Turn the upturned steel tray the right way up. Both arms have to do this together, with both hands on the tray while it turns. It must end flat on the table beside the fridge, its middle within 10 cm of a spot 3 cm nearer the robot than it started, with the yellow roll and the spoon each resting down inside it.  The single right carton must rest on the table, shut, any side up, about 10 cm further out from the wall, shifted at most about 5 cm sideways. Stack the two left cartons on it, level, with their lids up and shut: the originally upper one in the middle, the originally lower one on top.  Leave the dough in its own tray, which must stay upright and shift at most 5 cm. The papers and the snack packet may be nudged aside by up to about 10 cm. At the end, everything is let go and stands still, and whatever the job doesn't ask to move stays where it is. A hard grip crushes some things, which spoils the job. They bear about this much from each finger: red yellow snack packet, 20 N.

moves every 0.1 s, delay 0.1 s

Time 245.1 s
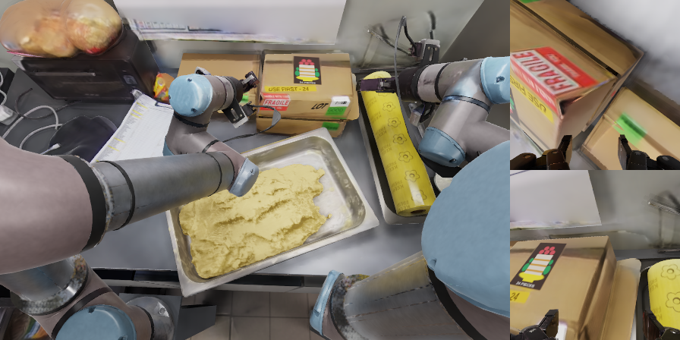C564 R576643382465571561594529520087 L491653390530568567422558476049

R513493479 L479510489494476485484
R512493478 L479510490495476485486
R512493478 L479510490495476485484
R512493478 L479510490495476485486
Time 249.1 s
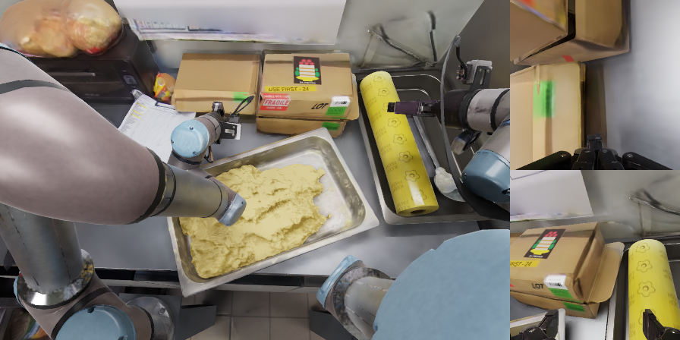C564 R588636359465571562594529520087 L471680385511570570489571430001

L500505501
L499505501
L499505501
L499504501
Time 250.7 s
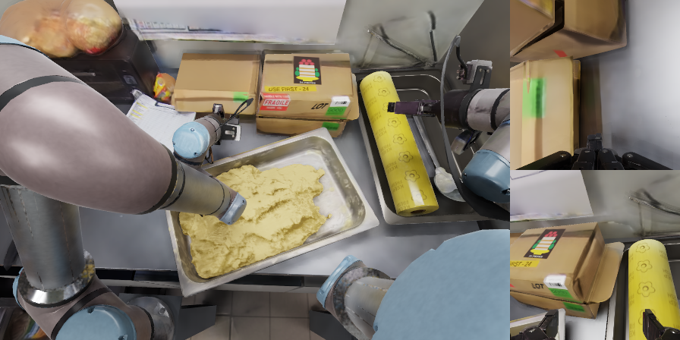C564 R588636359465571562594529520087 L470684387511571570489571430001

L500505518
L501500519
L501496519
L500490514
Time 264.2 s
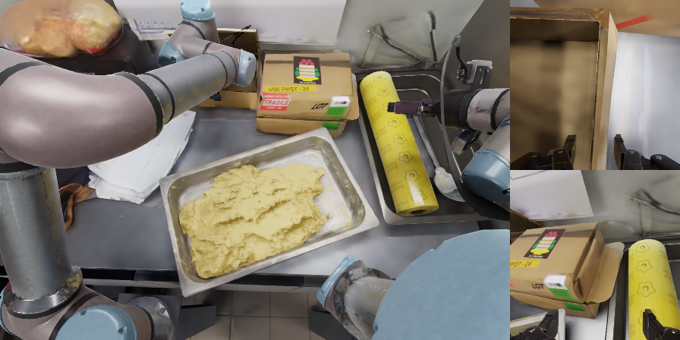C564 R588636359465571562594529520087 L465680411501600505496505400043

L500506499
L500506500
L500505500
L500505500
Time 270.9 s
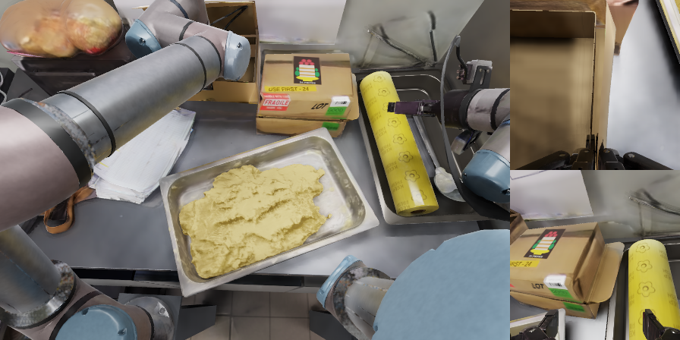C564 R588636359465571562594529520087 L465652390501600506496506400003

L500482493
L500482493
L500485494
L500484494
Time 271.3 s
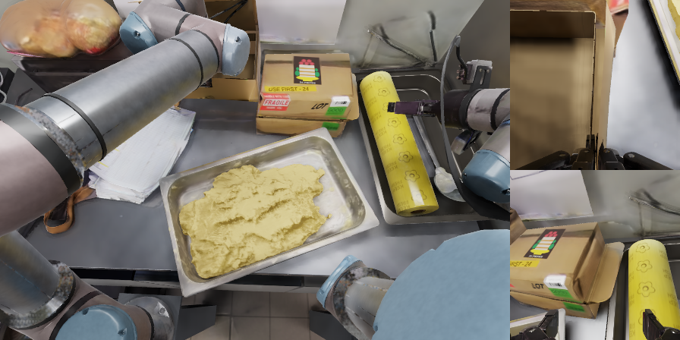C564 R588636359465571562594529520087 L465648388501600506496506400003

L500483493
L500486494
L501484494
L502483493
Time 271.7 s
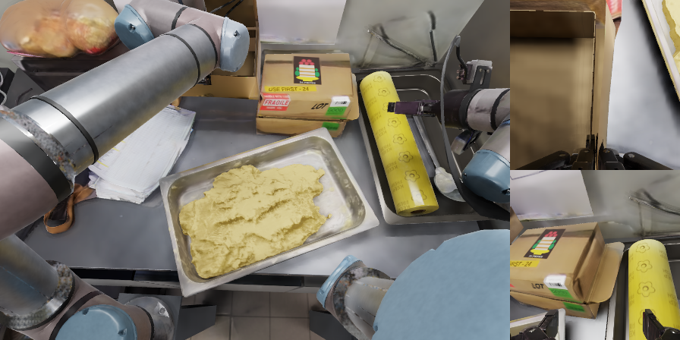C564 R588636359465571562594529520087 L465644387501600506496506400003

L501486494
L504485493
L506485492
L506488493
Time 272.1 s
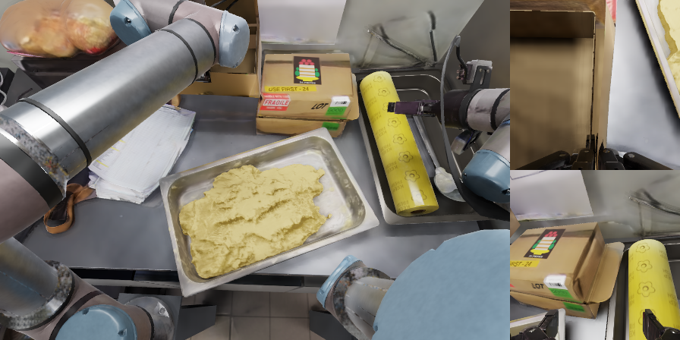C564 R588636359465571562594529520087 L466640386501600506496506400003

L510489493
L513491492
L511493494
L514496494
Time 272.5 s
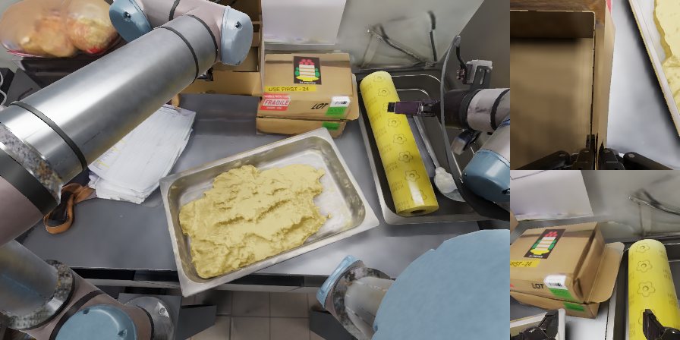C564 R588636359465571562594529520087 L468637384501600506496506400003

L516497494
L513499495
L515499495
L517500495
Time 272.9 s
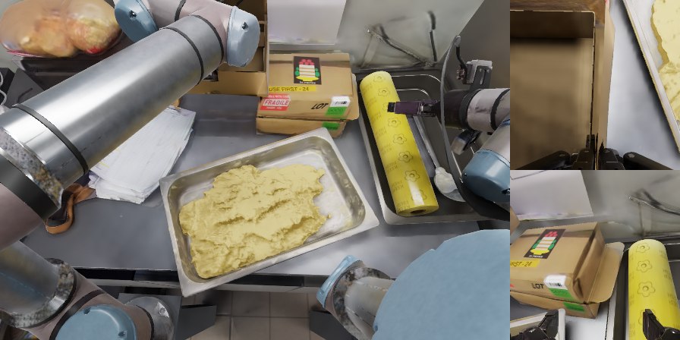C564 R588636359465571562594529520087 L472636382501600506496506400003

L514500496
L516500497
L518500497
L514501498
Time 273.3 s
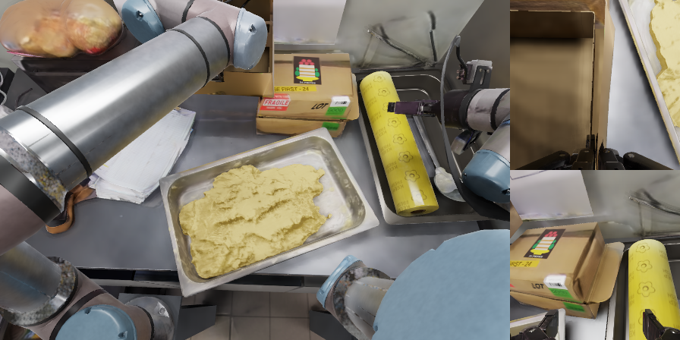C564 R588636359465571562594529520087 L476636382501600506496506400003

L516502498
L518502498
L514502498
L516502498
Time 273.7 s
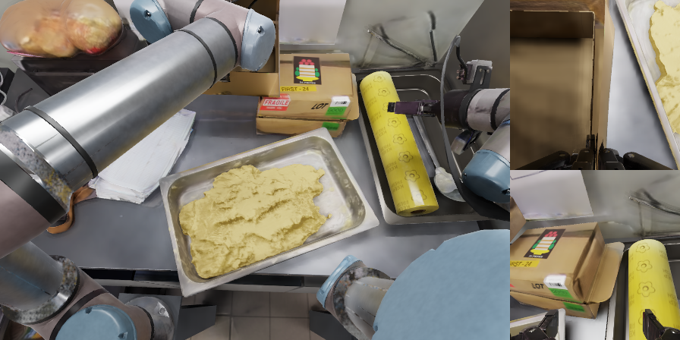C564 R588636359465571562594529520087 L480636381501600506496506400003

L518502498
L520502498
L522502499
L518502499
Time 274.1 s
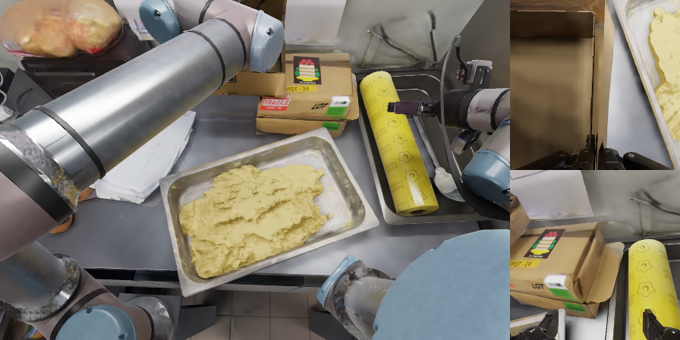C564 R588636359465571562594529520087 L484636381501600506496506400003

L518502499
L519502499
L515502499
L517502499
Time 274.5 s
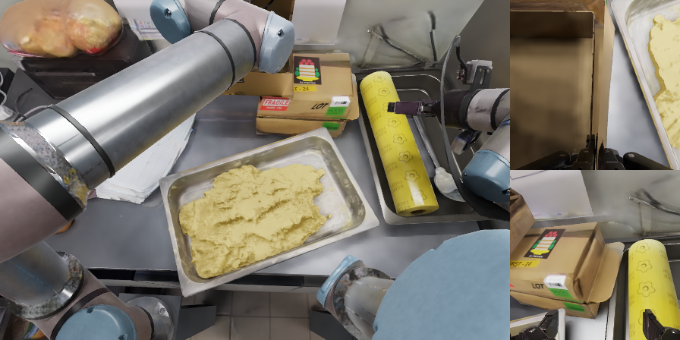C564 R588636359465571562594529520087 L489636381501600506496506400003

L518502499
L520503498
L522503498
L518503499
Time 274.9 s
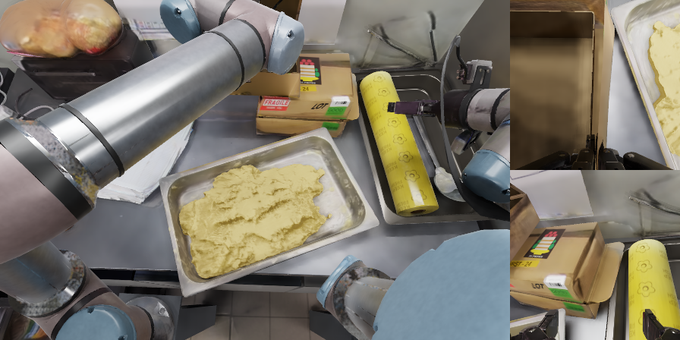C564 R588636359465571562594529520087 L493636380501600506496506400003

L518502499
L519502499
L515502499
L516502499
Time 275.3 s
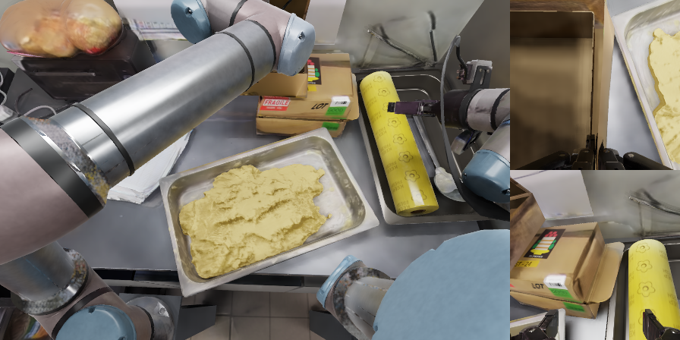C564 R588636359465571562594529520087 L498636380501600506496506400003

L518502499
L520502499
L522502498499501501498
L518502499
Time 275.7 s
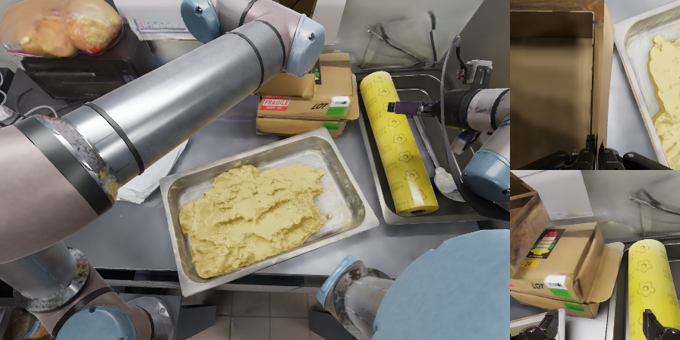C564 R588636359465571562594529520087 L502636380501600506496506400003

L518503498
L519503499
L521503499
L522502499
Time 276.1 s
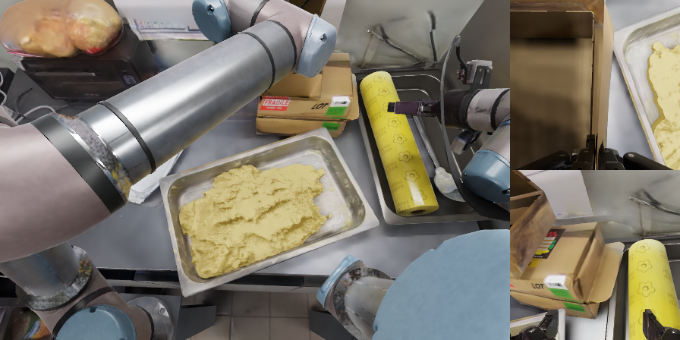C564 R588636359465571562594529520087 L507636380501600506495506400003

L518502499
L518502499
L519502499
L520502498
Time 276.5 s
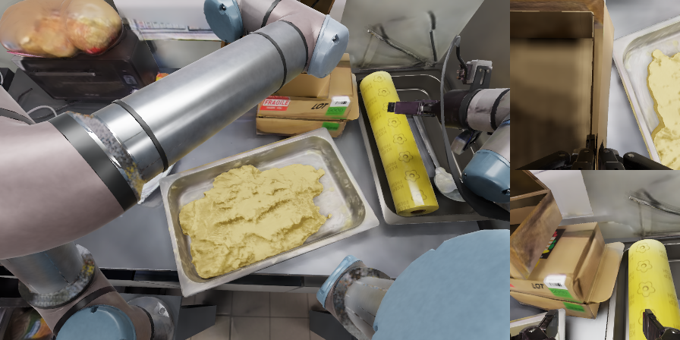C564 R588636359465571562594529520087 L512636380501600506495506400003

L522503498
L517503499
L518503499
L519502499
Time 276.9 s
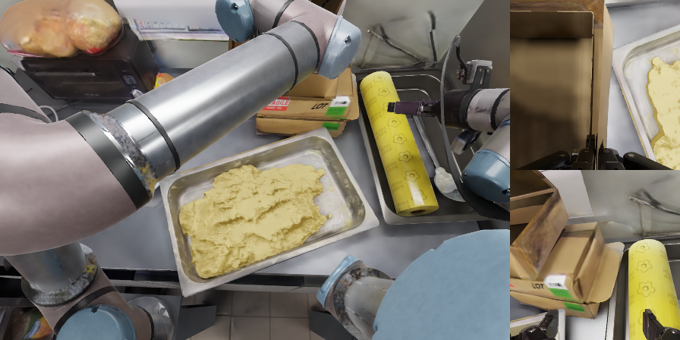C564 R588636359465571562594529520087 L517636379501600506495506400003

L521502499
L522502499
L518502499
L517503499
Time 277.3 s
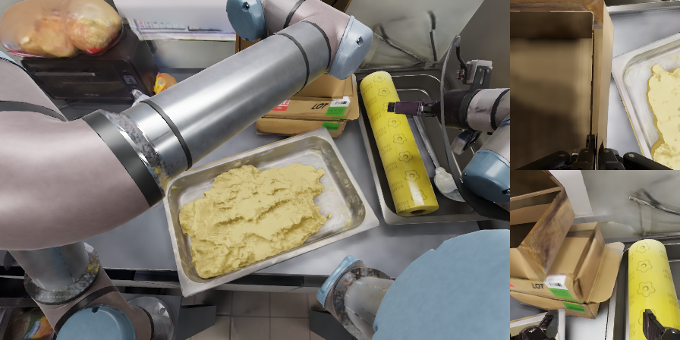C564 R588636359465571562594529520087 L522636379501600506495506400003

L516503499
L515503499
L514503499
L514504499
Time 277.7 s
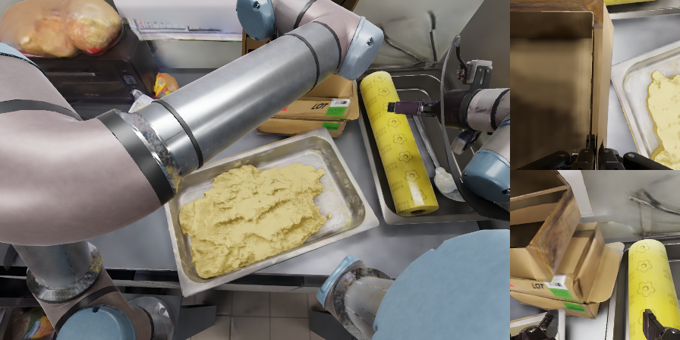C564 R588636359465571562594529520087 L526636379501600506495506400003

L513504499
L512505499
L510506499
L509506499
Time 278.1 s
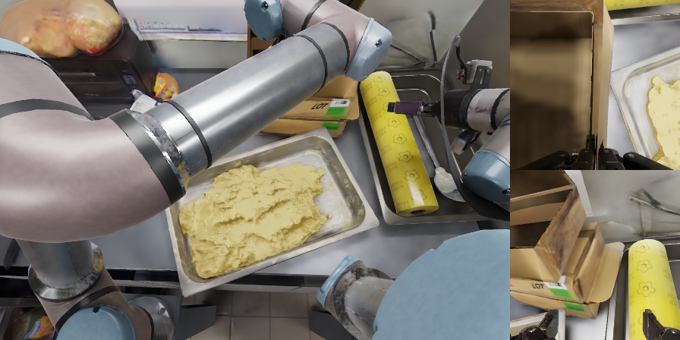C564 R588636359465571562594529520087 L530636379501600506495506400003

L507507499
L507507499
L506507500
L506507500
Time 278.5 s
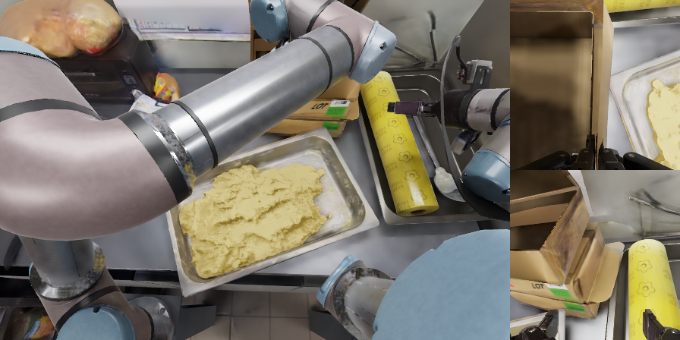C564 R588636359465571562594529520087 L531637379501600505495505400003

L504506500
L504506500
L503505500
L503505500
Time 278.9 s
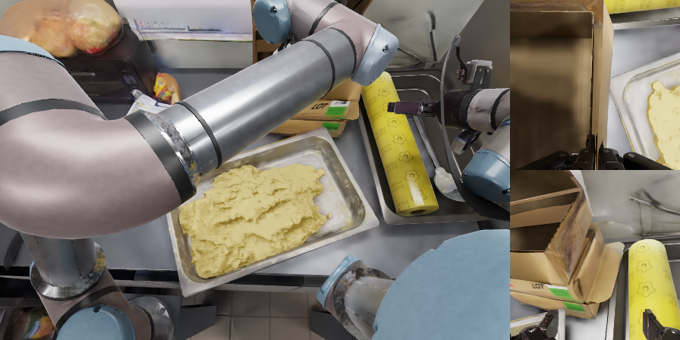C564 R588636359465571562594529520087 L533638379501600505495505400003

L503505500
L502506500
L502506500
L502506500
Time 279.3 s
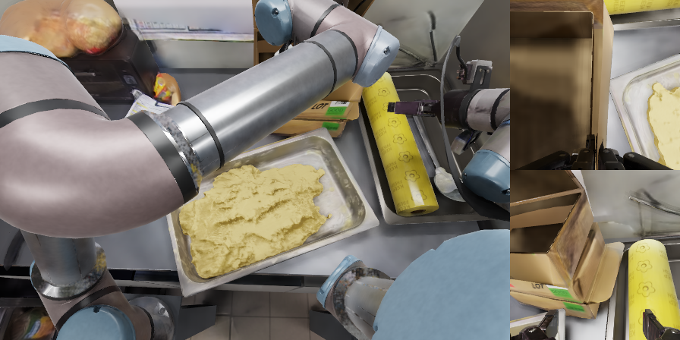C564 R588636359465571562594529520087 L534639379501600505495505400003

L502506500
L502506500
L502506500
L502506500
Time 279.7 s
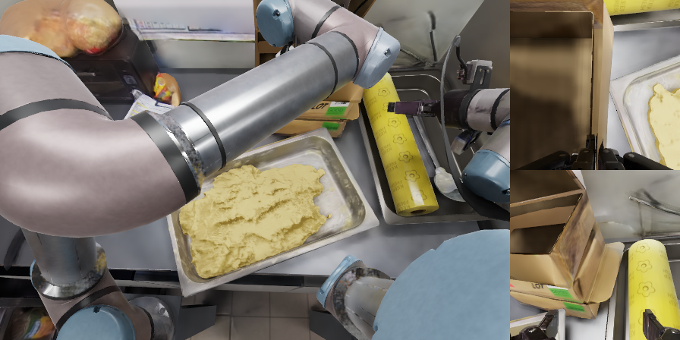C564 R588636359465571562594529520087 L534639379501600505495506400003

L502506500
L501505500
L501505500
L500504500
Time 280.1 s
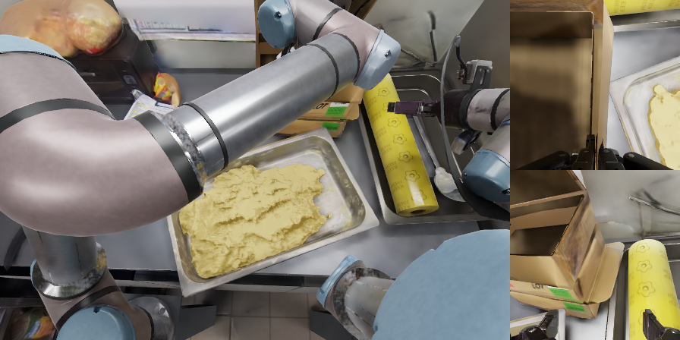C564 R588636359465571562594529520087 L535640379501600505495505400003

L500504500
L499503500
L499503500
L499503500
L499503500
L499502500
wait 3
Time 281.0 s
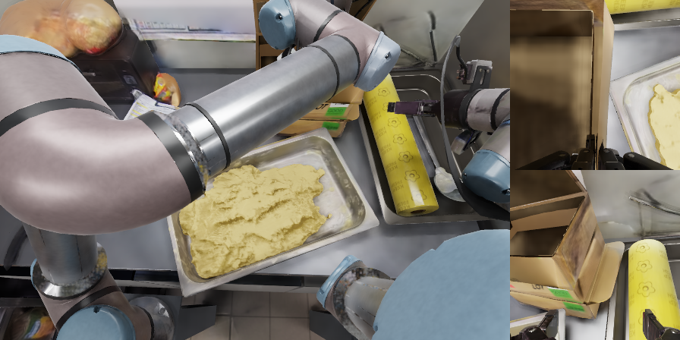C564 R588636359465571562594529520087 L535641378500600505495505400003

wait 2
L500499500501501500532
L500499500501501500532
L500493500501501500532
L500487499500500500532
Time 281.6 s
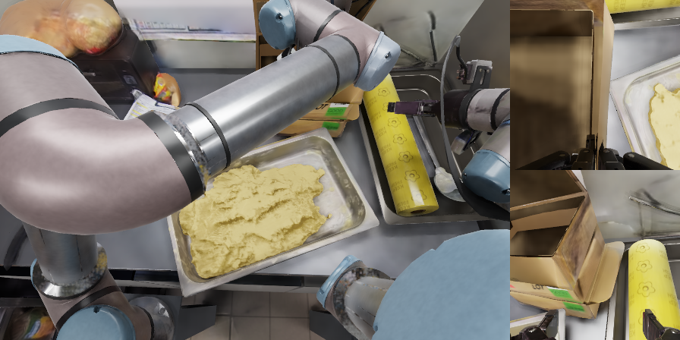C564 R588636359465571562594529520087 L535641379500600505495505400009

L501481499500500500519
L501477499
L501475499
L501474499
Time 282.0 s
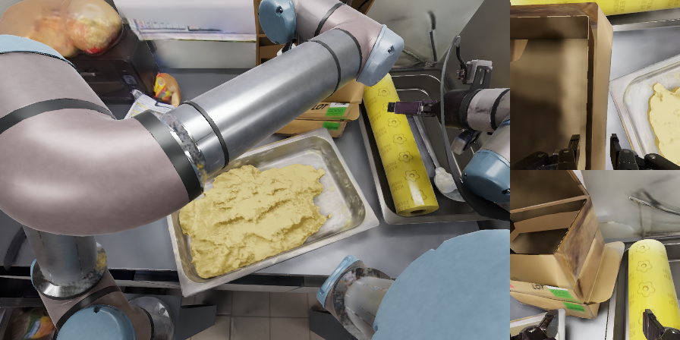C564 R588636359465571562594529520087 L535638379500600505494505400035

L501479499
L501479497501500499500
L501479496502501499500
L501483496
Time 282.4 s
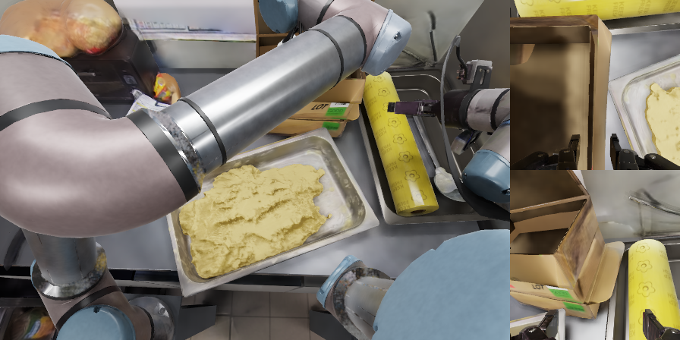C564 R588636359465571562594529520087 L535633379500600506494506400035

L501482493505501499481
L501481491506502499481
L500480489508502499481
L500480488509503499490
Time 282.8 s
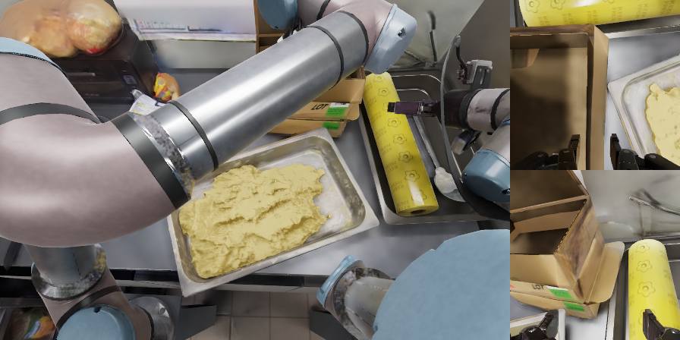C564 R588636359465571562594529520087 L535628378501600509493509401028

L500479487510503499495
L500479487510503499500
L500483489508502499500
L500483490508502499491
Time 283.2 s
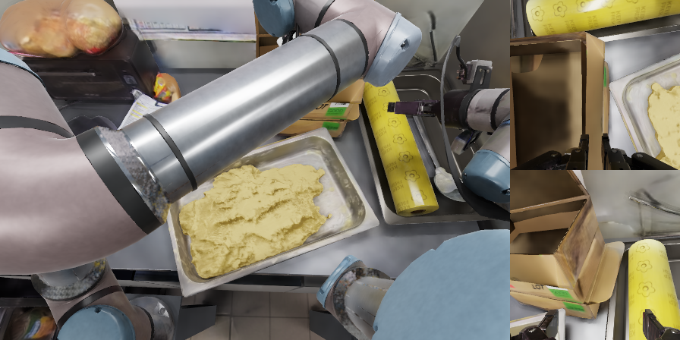C564 R588636359465571562594529520087 L535623375502599517491517402016

L500482491508502499491
L500480490509503499491
L500478490510503499490
L500483492508502499500
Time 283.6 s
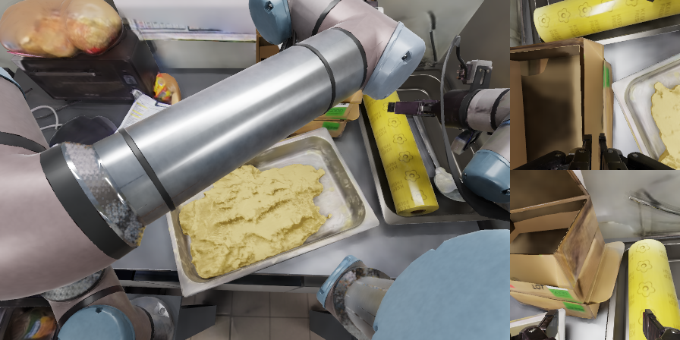C564 R588636359465571562594529520087 L534619373503597524489524404008

L500482493507502499500
L500481494507502499500
L501485496505502499500
L501483496506502499495
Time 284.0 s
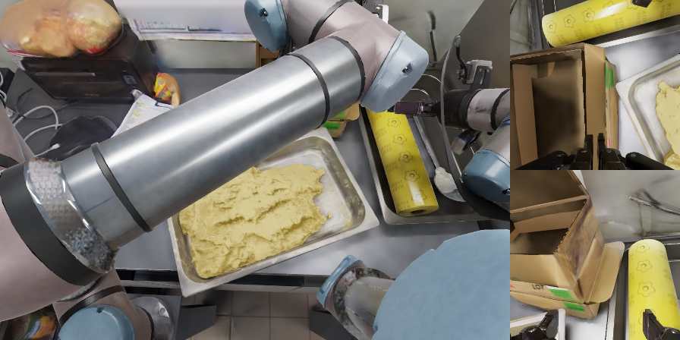C564 R588636359465571562594529520087 L534615371504595530488531406007

L501481497506502499495
L500484498505502499495
L500482499505502499494
L500481500505502499500
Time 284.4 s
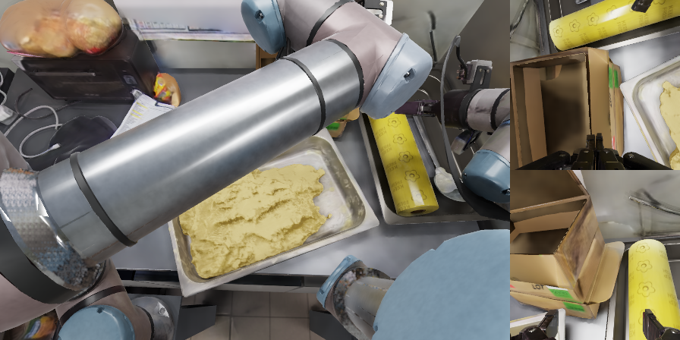C564 R588636359465571562594529520087 L534611371505594535486535407002

L501485500504501500500
L501483501504501500500
L501482503503501500500
L501478504504501499500
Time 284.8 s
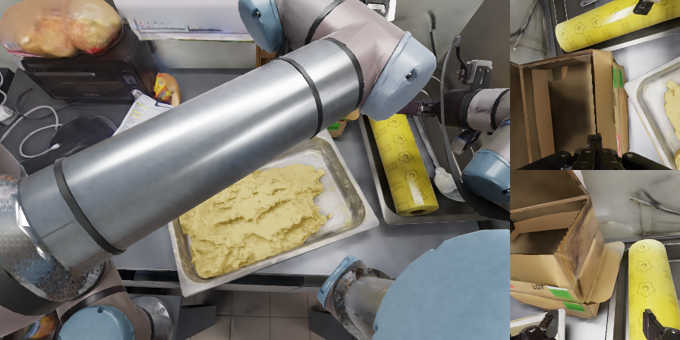C564 R588636359465571562594529520087 L534607371506592538486539409001

L501476505504502499500
L501475505504502499500
L501475505504502499500
L501475506504502499500
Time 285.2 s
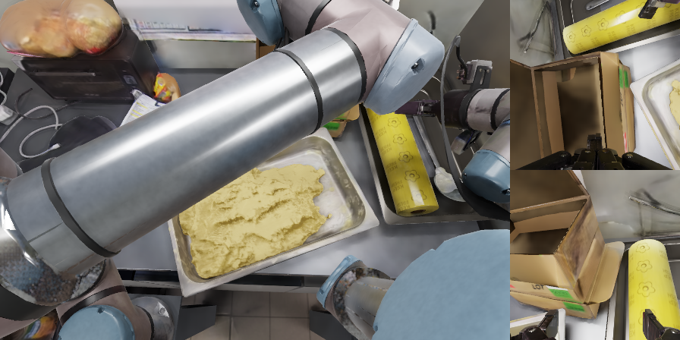C564 R588636359465571562594529520087 L534602373507591541485542410001

L501475506505502499500
L501480504504501499500
L501479504504501499500
L501479504504501499500
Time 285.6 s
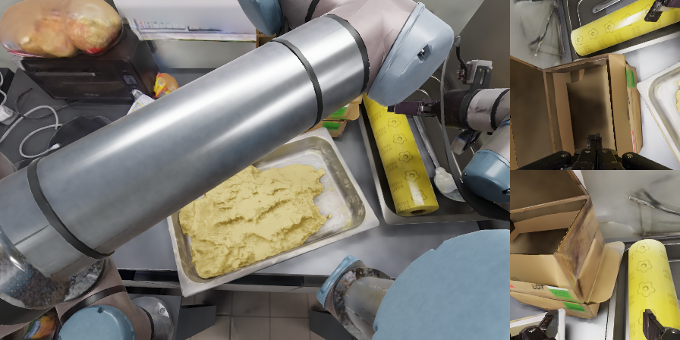C564 R588636359465571562594529520087 L534596374508589544484545412001

L501477505504501499500
L501476506504502499500
L501480504503501499500
L501480504503501499500
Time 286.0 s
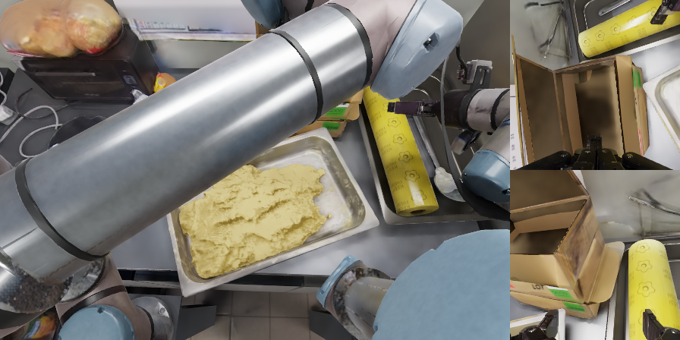C564 R588636359465571562594529520087 L535591376509588547483548414001

L501480505503501499500
L501478505504501499500
L501476506504502499500
L501475506505502499500
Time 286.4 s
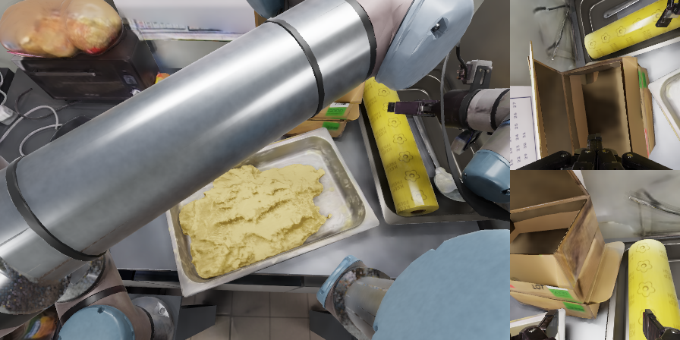C564 R588636359465571562594529520087 L535587377510587549483550415001

L501475506505502499500
L500480505504501499500
L501480506504501499500
L501480507503501499500
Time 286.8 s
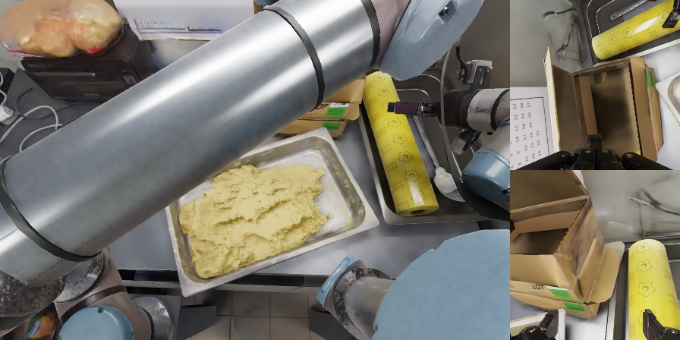C564 R588636359465571562594529520087 L535582378511584553482554418001

L501484506
L501485509502501499500
L501487513502501500500
L501491511
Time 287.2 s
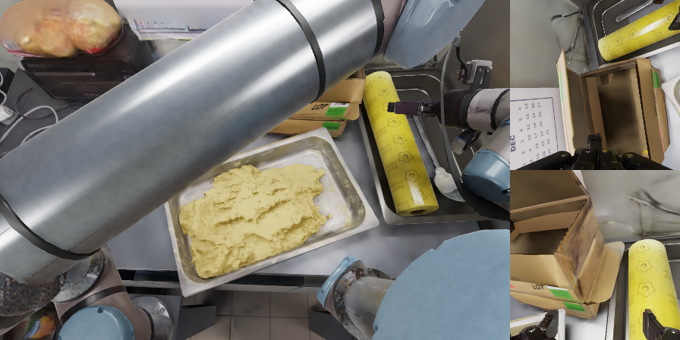C564 R588636359465571562594529520087 L535577380512583554482556419001

L501493514
L501495517
L501497514
L501499516
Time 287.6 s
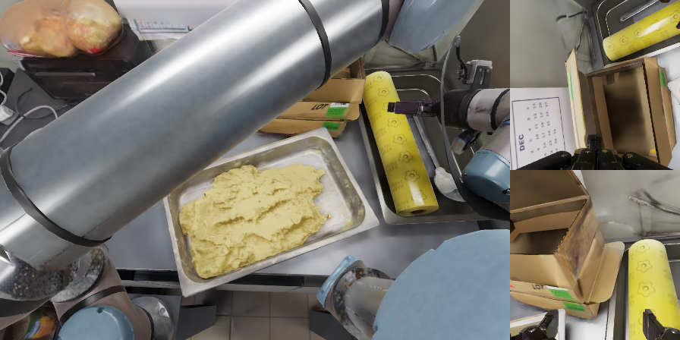C564 R588636359465571562594529520087 L535575383512582556481557420001

L502500518
L502501520
L502502522
L502502518
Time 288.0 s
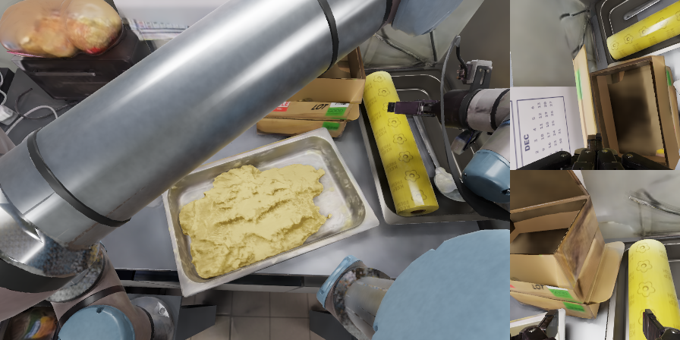C564 R588636359465571562594529520087 L535574388512582556481557420001

L501502519
L502502519
L502503521
L502503523
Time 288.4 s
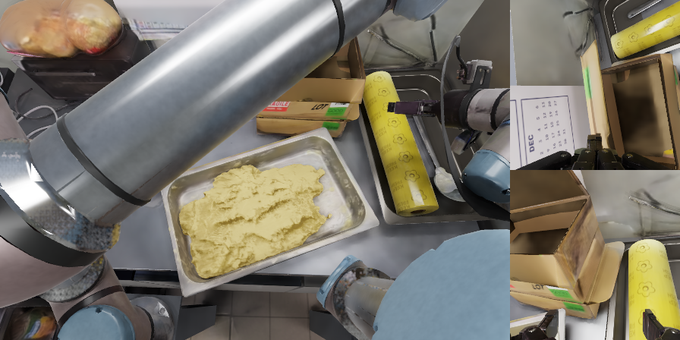C564 R588636359465571562594529520087 L536575392512582556481557420001

L502503524
L502503524
L501503519
L501506513
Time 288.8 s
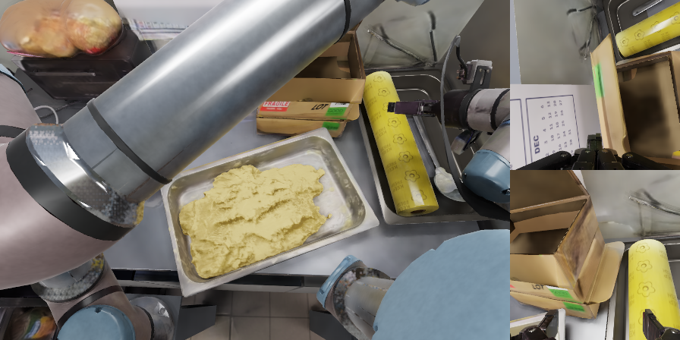C564 R588636359465571562594529520087 L536575398512582556481557420001

L501510509
L501513500
L501515494
L500518488
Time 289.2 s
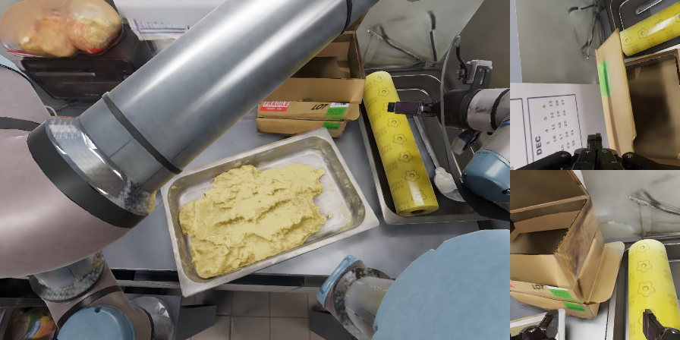C564 R588636359465571562594529520087 L536577401512582556481557420001

L500516483
L499515481
L499516480
L500512484
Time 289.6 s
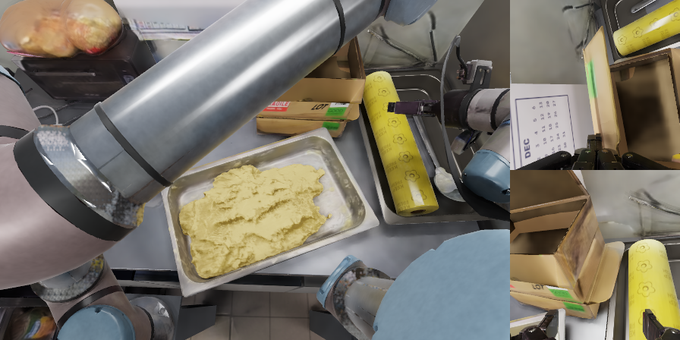C564 R588636359465571562594529520087 L536581397512582555481557420001

L500512484
L500513483
L500514482
L499515481
